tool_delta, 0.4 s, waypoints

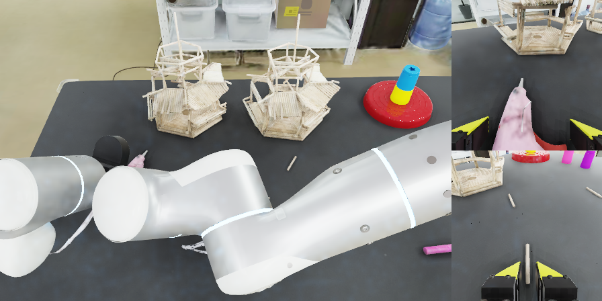R 45 670 442, 54 71 46, 65 0 -76, 15. L -223 673 534, 25 71 66, 94 0 -35, 85. Camera 690, -1 74 67, 100 2 0

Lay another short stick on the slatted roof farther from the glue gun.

R496499503500500500495 L500500500500500500501
